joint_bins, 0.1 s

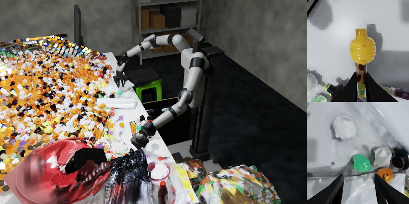R joints -49 62 -57 -63 -10 -34 -57, 429 -414 84, 4 21 -98, 94 32 11, 42. L joints -43 32 -33 -43 -53 -58 -52, 502 279 27, 1 -21 -98, -62 76 -17, 10. Camera 868 1480 1242, -30 -77 -56, -93 36 0

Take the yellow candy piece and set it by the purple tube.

129 127 129 130 127 127 128 122 129 126 132 129 124 127 128 0
